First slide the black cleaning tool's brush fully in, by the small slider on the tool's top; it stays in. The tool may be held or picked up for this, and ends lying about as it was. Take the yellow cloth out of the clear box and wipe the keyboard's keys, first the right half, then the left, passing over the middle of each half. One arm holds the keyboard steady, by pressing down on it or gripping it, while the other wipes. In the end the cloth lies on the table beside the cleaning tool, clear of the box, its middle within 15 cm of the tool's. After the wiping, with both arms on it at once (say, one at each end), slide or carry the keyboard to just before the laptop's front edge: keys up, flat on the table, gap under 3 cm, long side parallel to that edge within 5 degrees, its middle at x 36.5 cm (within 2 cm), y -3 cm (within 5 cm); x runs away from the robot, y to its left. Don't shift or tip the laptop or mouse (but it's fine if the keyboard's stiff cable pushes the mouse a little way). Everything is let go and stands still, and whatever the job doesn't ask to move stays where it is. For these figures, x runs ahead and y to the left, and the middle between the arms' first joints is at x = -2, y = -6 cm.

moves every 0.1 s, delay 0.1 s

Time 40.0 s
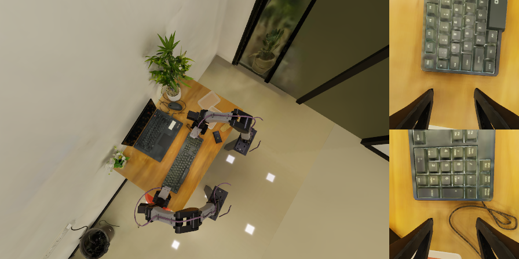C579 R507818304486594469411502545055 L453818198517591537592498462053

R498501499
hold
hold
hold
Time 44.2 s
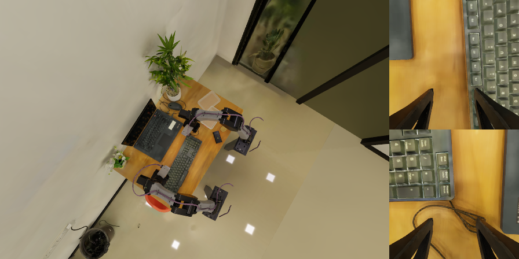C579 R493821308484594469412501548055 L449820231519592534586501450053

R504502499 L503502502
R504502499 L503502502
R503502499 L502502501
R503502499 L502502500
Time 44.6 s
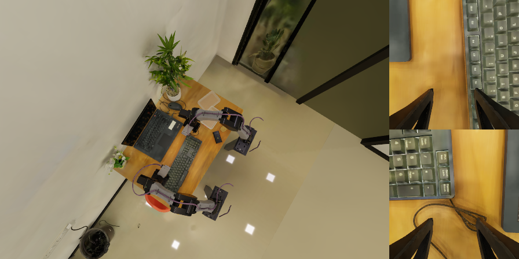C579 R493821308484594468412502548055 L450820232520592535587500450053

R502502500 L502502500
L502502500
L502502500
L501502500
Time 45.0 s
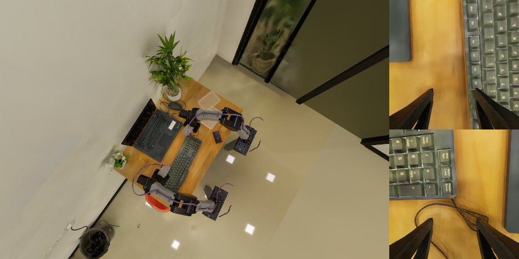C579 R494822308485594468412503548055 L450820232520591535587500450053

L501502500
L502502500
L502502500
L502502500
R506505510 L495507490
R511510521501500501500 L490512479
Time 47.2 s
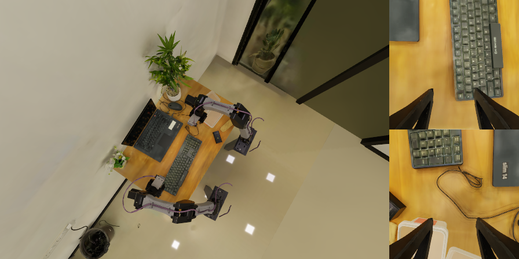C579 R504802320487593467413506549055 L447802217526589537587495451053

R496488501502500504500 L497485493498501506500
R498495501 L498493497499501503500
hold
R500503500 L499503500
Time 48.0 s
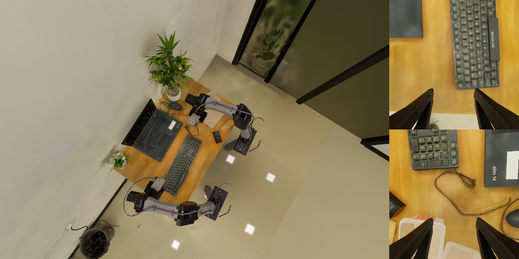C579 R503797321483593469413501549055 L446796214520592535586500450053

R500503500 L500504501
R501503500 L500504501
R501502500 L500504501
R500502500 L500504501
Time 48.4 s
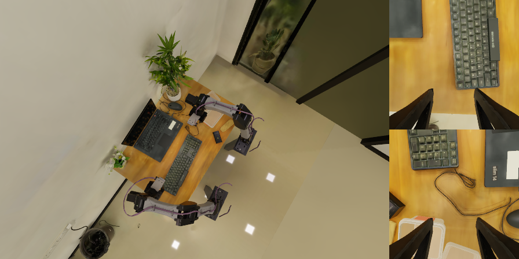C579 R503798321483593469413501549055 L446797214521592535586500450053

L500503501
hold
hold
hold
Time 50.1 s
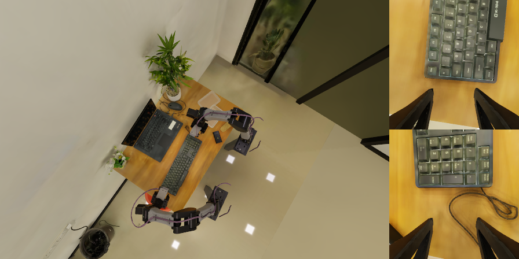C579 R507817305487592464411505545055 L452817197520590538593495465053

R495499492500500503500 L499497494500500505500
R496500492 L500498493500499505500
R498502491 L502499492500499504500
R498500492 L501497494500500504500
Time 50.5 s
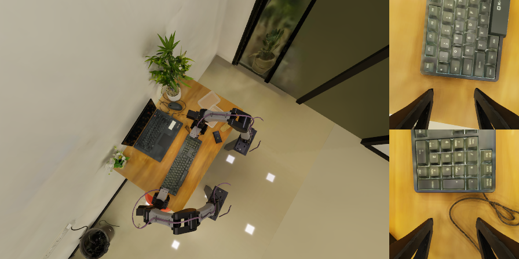C579 R507819303486592463411504545055 L452819195519591538594495466053

R498498494 L498494496500500505500
R497496496 L498493498500501505500
R497496498 L500492499500501504500
R498496497 L500492499500501504500
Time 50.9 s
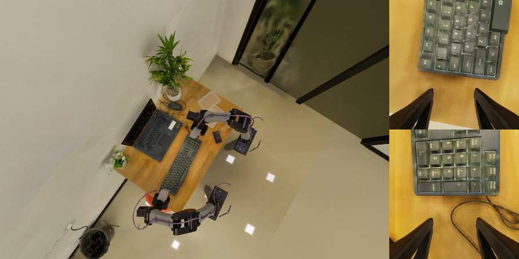C579 R507820302485592463411504545055 L452820194517591538594496467053

R498496497 L500492499500501504500
R499496497 L500492499500500503500
R499496498 L499494499
R499497500 L500498499
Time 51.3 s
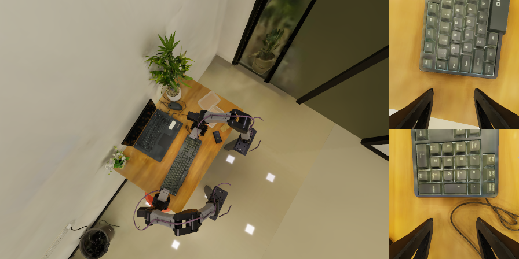C579 R506819301484592464411503545055 L452818194515591538594499466053

hold
hold
hold
hold
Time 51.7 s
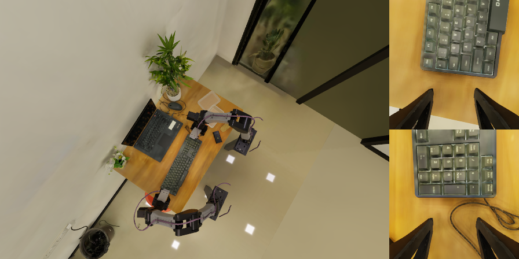C579 R506818301484592464411502545055 L452818194515591538594499466053

R499509499500499501500 L500509499
R497517498 L500518498
R498522498 L500522499
R498525498 L500524499
R498523495 L501522502500502499500
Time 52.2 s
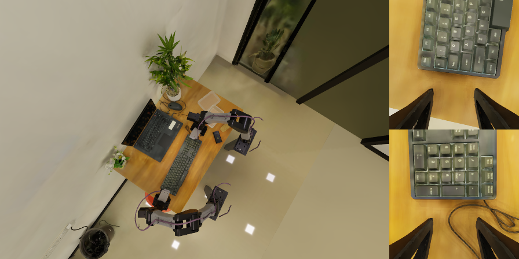C579 R505820301482592464410500545055 L452820194513591538594501466053

R497520492 L503520505500502498500
R495515488 L505516508500503497500
R494512486 L506513510500503497500
R494511485 L509511514500504497500
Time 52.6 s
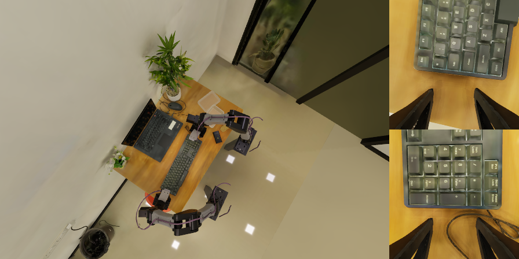C579 R504823298481591464410499544055 L452823194512592538594502466053

R495509486 L511510517500505497500
R495509490 L509508515500504497500
R494507488 L507504513500504498500
R494506485 L508502515501504497500
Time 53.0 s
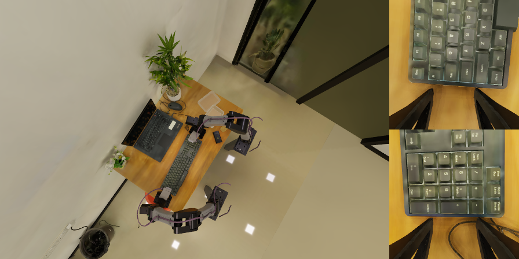C579 R503824296482592465411500545055 L453824196514592537593501462053

R493504483498498499500 L510501517501504497500
R492503481497498499500 L511500519502504497500
R490503479496498500500 L512499521502504496500
R489502477495498500500 L514498524503504496500
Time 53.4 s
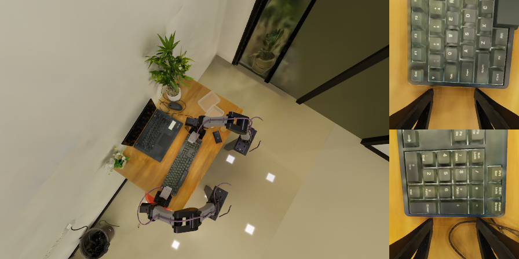C579 R503824296484594469411500546055 L453824197514593534592501460053

R489502477494498501500 L514498524504503495500
R489502477493498501500 L514498523506502495500
R489502477492498502500 L514498523507501494500
R489502477492498502500 L514498523507501494500
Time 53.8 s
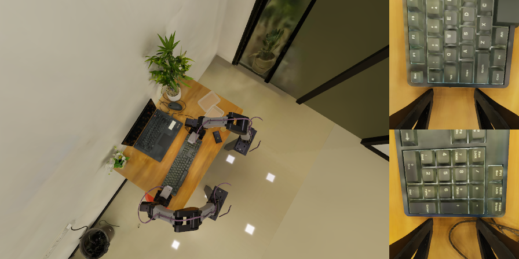C579 R503824296485595471411500546055 L453824197513594531591501458053

R489502477491498502500 L514498523507501494500
R489502477491498502500 L514498523507501494500
R489502477491498502500 L514498523507501494500
R489502477491498502500 L514498523507501494500
R489502477491498502500 L514498523507501494500
R487500472491498502500 L516495527507502494500
R484498467491498502500 L518493532507504494500
R483496464491498502500 L519490534507503493500
R482495462490497503500 L521488536509502493500
R483495468489497504500 L523489541510502491500
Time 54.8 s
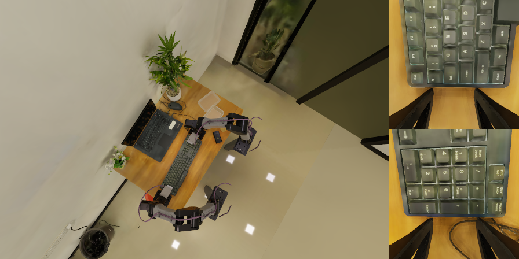C579 R503824296487596474412500547055 L452824197511596527589503455053

R484495474488497505500 L525489546511501489500
R485495480487497505500 L527490551512501487500
R485495484487496505500 L528490555513500486500
R485495486487496506500 L528490557515499486500
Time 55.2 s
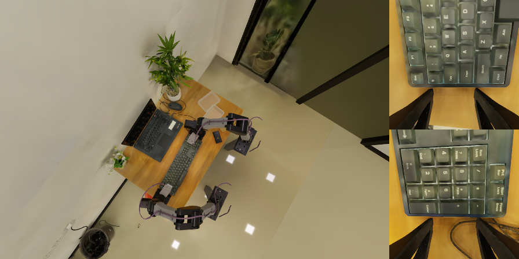C579 R504824297488596475413501548055 L451824198508597523588504453053

R483495484488496507500 L528490553515499486500
R481495481488495508500 L528490550515498485500
R480495481488495508500 L527490550515498485500
R480495483488496508500 L527490552516498485500
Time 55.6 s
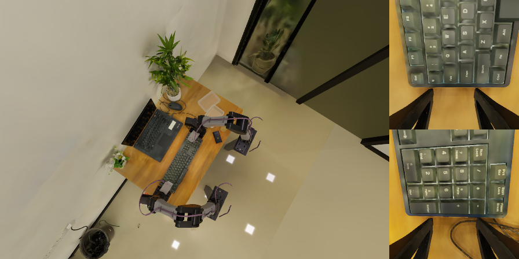C579 R505824300489596475413503550055 L451824202508597522587504451053

R480495483488495508500 L528491552516499485500
R480495482488495508500 L529492549516499484500
R479495479488495508500 L529493546516498484500
R478495477488495508500 L529493544516498484500
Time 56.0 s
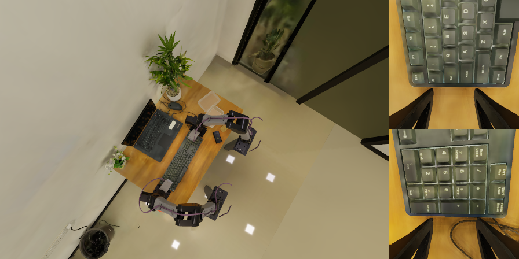C579 R506824302489596475414503551055 L450823205507597522587505451053

R478495476488494508500 L530494543516498484500
R478495476488494508500 L530494543516498484500
R478495476488494509500 L530494543516498484500
R478495476488494509500 L530494543516499484500
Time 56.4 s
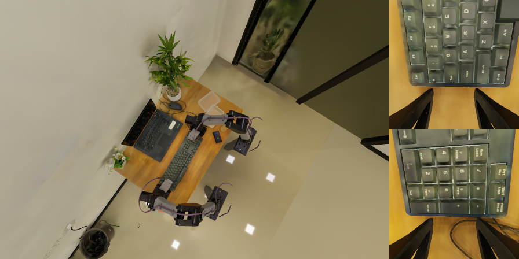C579 R506824302489596474414504551055 L450823205507597522587505451053

R478495476488495509500 L530494542516499484500
R478495476488495509500 L530494543516499484500
R478495482488495509500 L528494549516499484500
R477494489488495509500 L527494556516499484500
R474494497488495509500 L525494564516499484500
R472494501489494509500 L524495567516499483500
R473494494489494509500 L526497559515498483500
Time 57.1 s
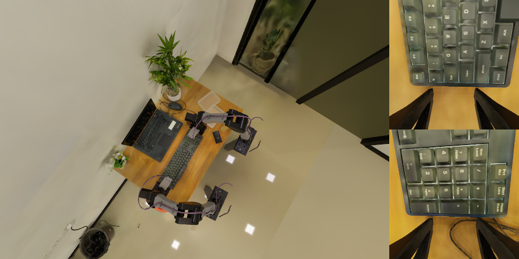C579 R505824306489596474414504552055 L449822210506597522587506450053

R472494491489493509500 L526497555515497482500
R472495488489493509500 L525497552515497482500
R471495488488494509500 L523497553516498482500
R474495485489494509500 L524497550516499483500
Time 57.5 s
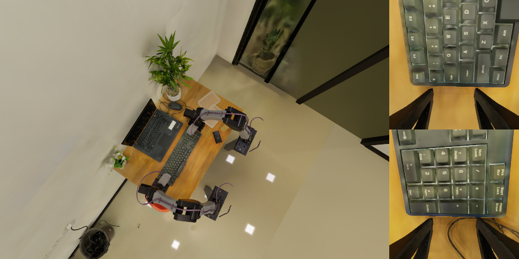C579 R503823312489596474414504551055 L447822215506597522587505451053

R475495482489494508500 L525496548516499484500
R475496481489494508500 L524495547515499484500
R474496481489494508500 L522495548516499484500
R475496482489494508500 L521496548516500485500
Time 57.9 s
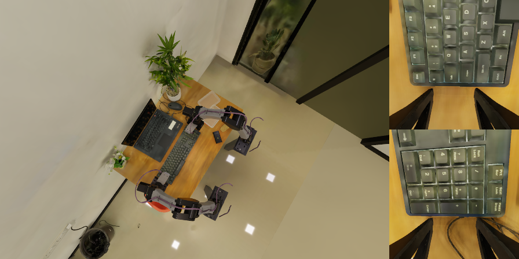C579 R500823314488596474414503552055 L445822217507597522587504452053

R475496480489494508500 L522497547516500485500
R476496480489494508500 L522496546515500485500
R477497478489494508500 L523496545515500485500
R479497477489494507500 L525496544515499485500
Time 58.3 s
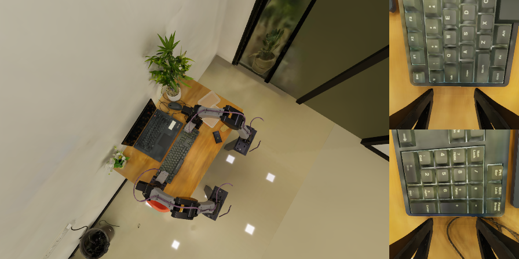C579 R498823315488596474414503552055 L443822219508597522587504452053

R481497476489494507500 L526496543515499485500
R481497476489494507500 L527496542515499485500
R482497476489494507500 L527496542516500485500
R482497476489494507500 L527497543516500485500
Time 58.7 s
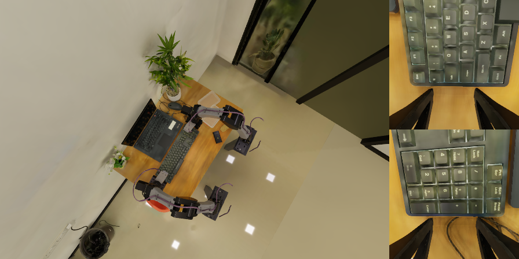C579 R498823316488596474414503552055 L443822219508597522588504452053

R482497475489494507500 L526497543516500485500
R481497475489494507500 L526497543516500486500
R481497475489494507500 L526496543516500486500
R482497476489494507500 L526496543516500486500
R482497476489494507500 L526496543516500486500
R482497475489494507500 L526496543516500486500
R487500482489494508500 L520501531516500486500
R492503489489495508500 L513506519516501486500
R498504495489495507500 L506507509516502486500
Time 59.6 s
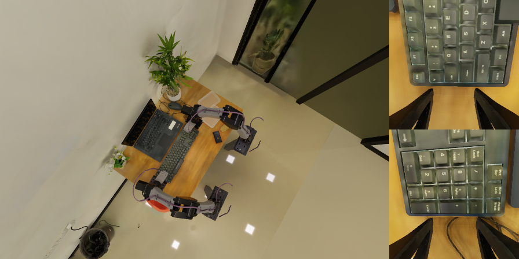C579 R498823316487596473414503551055 L443823219509597523588503452053

R504504500490496506500 L498506498514502488500
R506499505493497505500 L495497491509502491500
R507493509495497503500 L494490486505502494500
R508470508497498502500 L502469486503502495500
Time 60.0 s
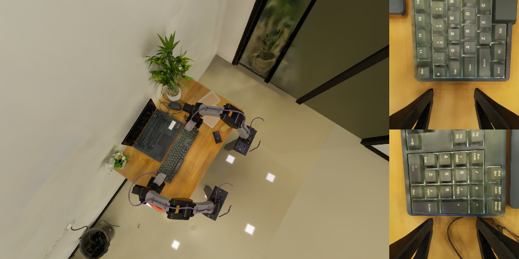C579 R498823316483592466413502549055 L441822217516593533587502451053

R511447507 L511452489502502495500
R510428505 L517438491502502494500
R510419503 L518423491502501496500
R512446501 L513440494
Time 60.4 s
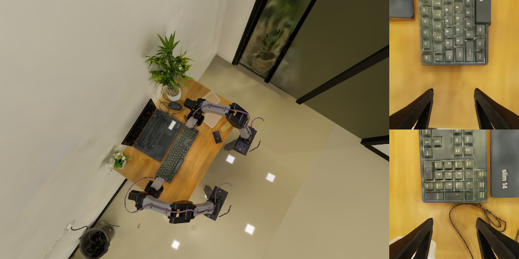C579 R499808318479591465413499549055 L441810213519592534587500451053

R515476498498499496500 L514465497501501497500
R515499497497499494500 L514489500501501494500
R512505499498499494500 L510500502500501494500
R508505501499499496500 L506500502501500496500
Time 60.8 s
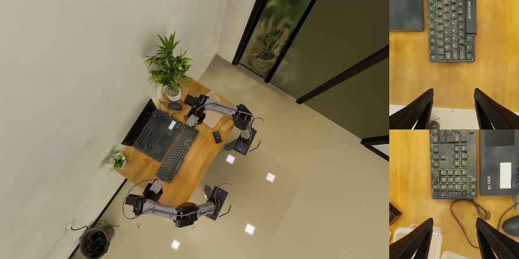C579 R500797318479591465413498549055 L443798211518592535587501450053

R506505502499499497500 L504501503501500497500
R504504502 L502501503
R503504502 L501501502
R501504501 L500501502
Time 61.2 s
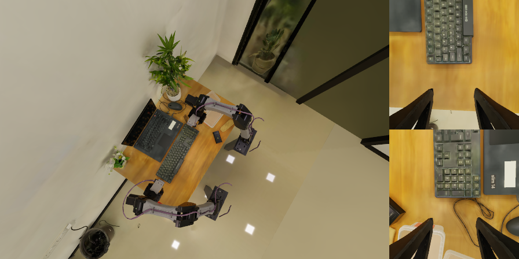C579 R502797318481591464412500548055 L445797211520591535587500450053

R500504501 L499502502
R500504501 L499503501
R500503501 L499503500
L499503500
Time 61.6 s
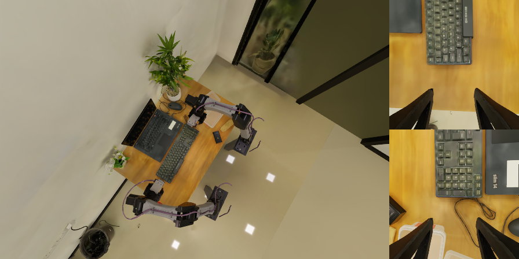C579 R502798318482591463412502548055 L445797211521591535587499451053

hold
hold
hold
hold
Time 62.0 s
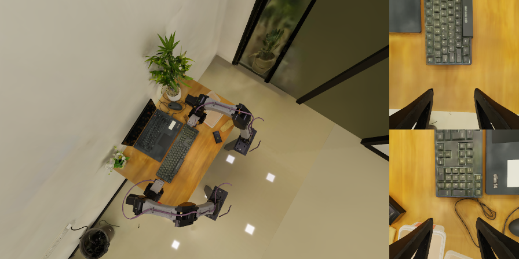C579 R502798318482591463412502548055 L445798211521591535587499451053

hold
hold
hold
hold
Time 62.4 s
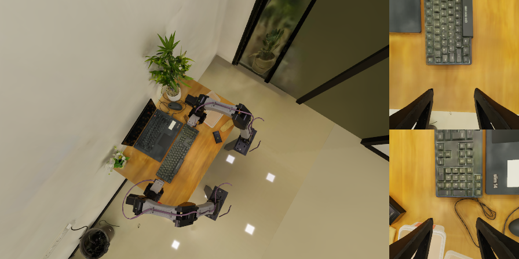C579 R502798318482591463412502548055 L445798211521591535587499451053

hold
hold
hold
hold
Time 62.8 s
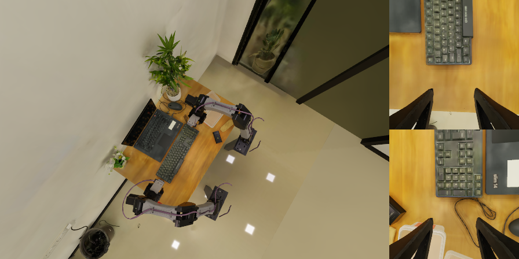C579 R502798318482591463412502548055 L445798211521591535587499451053

hold
hold
hold
hold
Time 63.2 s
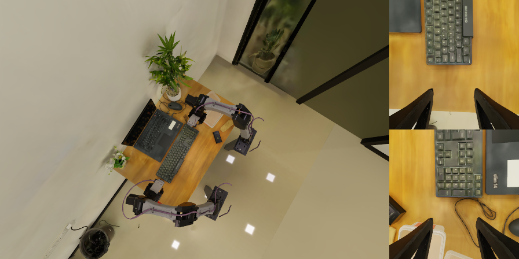C579 R502798318482591463412502548055 L445798211521591535587499451053

done
